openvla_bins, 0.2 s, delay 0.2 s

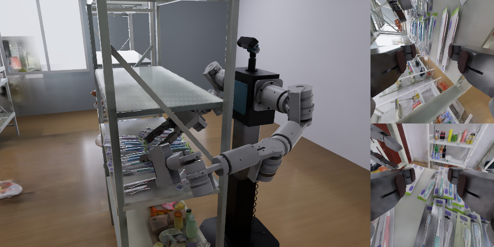R -168 109 1441, -71 60 -37, -62 -27 74, 101. L -172 216 1234, -43 25 87, 28 95 -13, 101. Camera 733, 0 -94 -34

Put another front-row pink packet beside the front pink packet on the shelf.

done
